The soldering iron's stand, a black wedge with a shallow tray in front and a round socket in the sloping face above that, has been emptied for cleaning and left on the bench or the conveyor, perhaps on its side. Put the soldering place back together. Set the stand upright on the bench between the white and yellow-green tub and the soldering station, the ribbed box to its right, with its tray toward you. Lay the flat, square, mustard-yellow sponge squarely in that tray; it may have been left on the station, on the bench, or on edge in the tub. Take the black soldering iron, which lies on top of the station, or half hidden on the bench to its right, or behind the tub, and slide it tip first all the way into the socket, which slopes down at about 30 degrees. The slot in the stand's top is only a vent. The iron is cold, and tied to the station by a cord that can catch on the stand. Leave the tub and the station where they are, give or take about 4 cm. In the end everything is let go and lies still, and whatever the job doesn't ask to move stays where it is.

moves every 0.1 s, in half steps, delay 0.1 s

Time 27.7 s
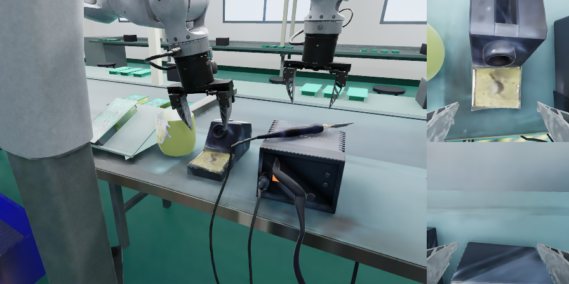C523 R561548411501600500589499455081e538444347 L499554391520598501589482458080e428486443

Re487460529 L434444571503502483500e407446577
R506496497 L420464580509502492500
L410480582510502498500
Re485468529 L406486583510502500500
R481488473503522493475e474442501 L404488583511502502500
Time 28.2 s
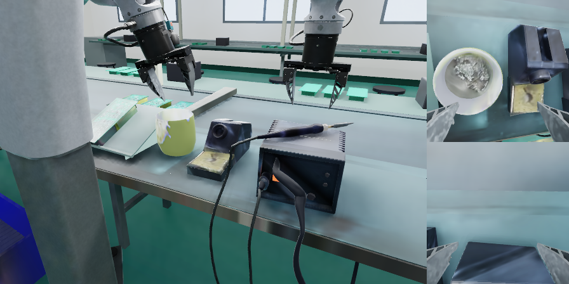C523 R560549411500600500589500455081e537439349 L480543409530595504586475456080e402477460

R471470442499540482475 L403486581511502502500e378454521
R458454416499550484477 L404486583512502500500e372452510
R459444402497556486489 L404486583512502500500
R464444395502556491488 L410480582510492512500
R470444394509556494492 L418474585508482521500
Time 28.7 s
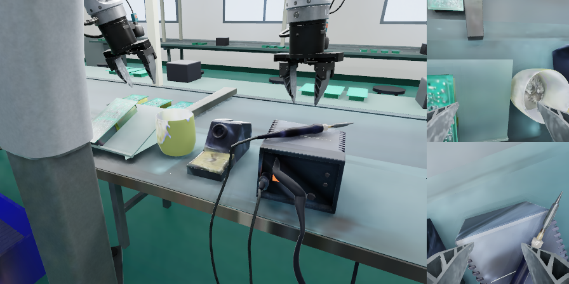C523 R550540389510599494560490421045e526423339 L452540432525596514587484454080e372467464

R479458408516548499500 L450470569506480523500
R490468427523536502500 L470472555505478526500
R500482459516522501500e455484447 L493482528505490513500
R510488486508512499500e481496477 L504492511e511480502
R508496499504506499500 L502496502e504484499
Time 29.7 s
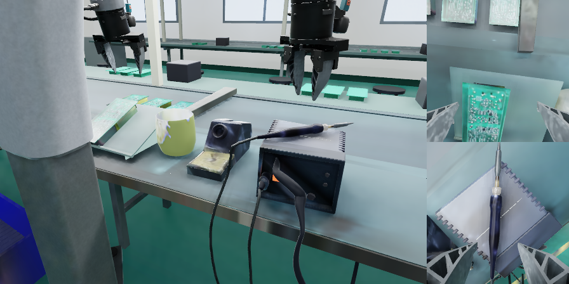C523 R546534375507600503538500408042e513414324 L444535443507598519593500465080e368460463

hold
hold
hold
hold
R494514501
R488530502500504498500
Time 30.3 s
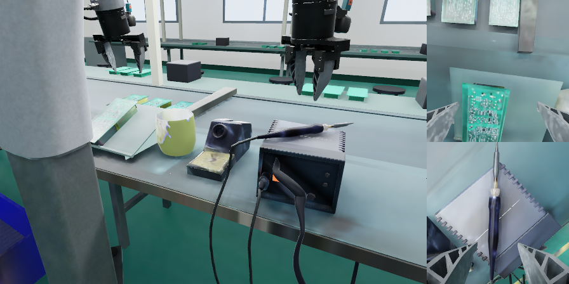C523 R546534375509600504537501407042e514415324 L444535443507598519593500464080e368460463

R478554502498504500493
R472570501498504502493
R480568502
R490558500
R498540502e531542490
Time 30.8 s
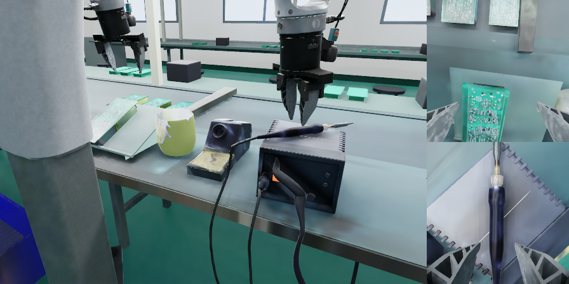C523 R543547375509600503534500406035e521421326 L444535443507598519593500464080e368460463

R498528502e522536486
R499516504502500502465
R500506502500500500465
R502502500500500500480
R502500500500500500484
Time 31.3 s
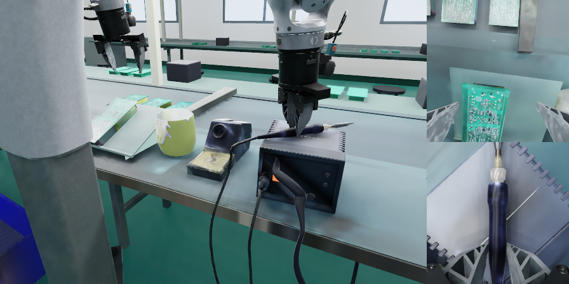C523 R543552375509600503534500406017e525427325 L444535443507598519593500464080e368460463

R500500500500500500484
R500500500500500500484
R500486500
R500470500
R480450492499492506490
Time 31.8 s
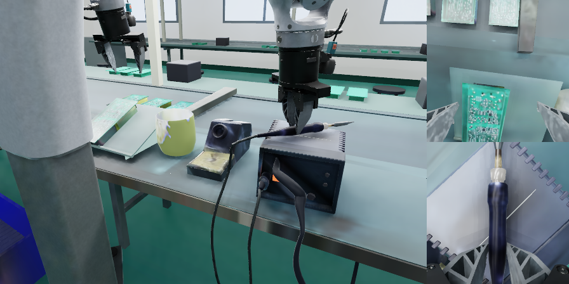C523 R543550375508600503534500406017e524425324 L444535443507598519593500464080e368460463

R459440485500484512490
R434450476499474518490
R414466467497466525490
R409472470495464527490
R413472480495464529490
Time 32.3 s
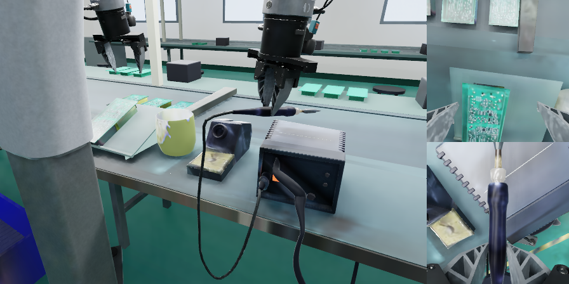C523 R526539370489599501554506416017e514416322 L444535443507598519593500464080e368460463

R414476488493464528490
R415482492491464526490e506488529
R409494495485464527490e526490560
R408502487479464526490
R415510494480466524490
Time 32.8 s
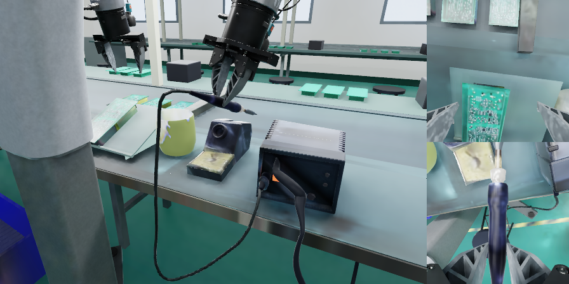C523 R503535367467593484575516436017e515415328 L444535443507598519593500464080e368460463

R425514500482470522490e542510604
R459518512488482512490e524502597
R499520516493494503490
R507512513
R500504502e499498516
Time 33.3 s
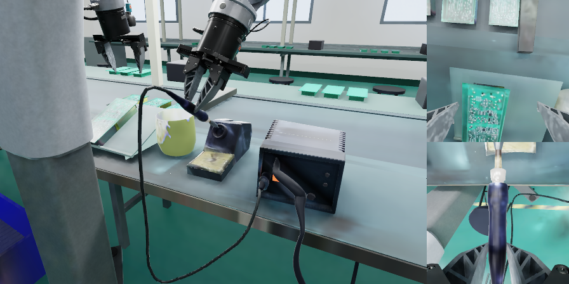C523 R493538369461586469583519448017e523417345 L444535443507598519593500464080e368460463

Re496494509
hold
hold
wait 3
R504508511
R508516523500502498490
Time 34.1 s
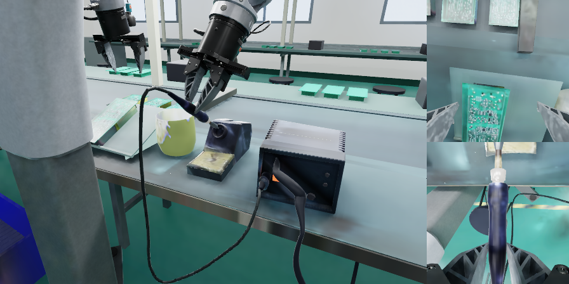C523 R493539370460586468583519447017e524418350 L444535443507598519593500464080e368460463

R515528538e506512564
R521536545e509518578
R517536525
R504532511
R497520505e498508535
